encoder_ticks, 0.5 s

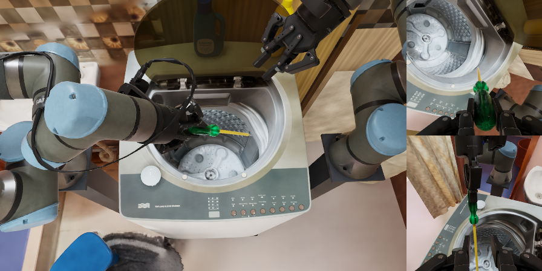R joints -8 -49 -130 -53 113 -25, 77 -122 362, -30 64 -71, 91 42 0, 32. L joints -169 -66 -134 -35 99 -116, -8 22 261, 28 -53 -80, 54 -60 59, 27. Camera -274 5 824, 40 1 -92, -3 -100 -2
1958,1491,571,1444,3329,1761,32,122,1301,524,1649,3169,733,27

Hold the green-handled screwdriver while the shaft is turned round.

1958,1491,571,1444,3329,1761,32,192,971,592,1756,3137,601,0
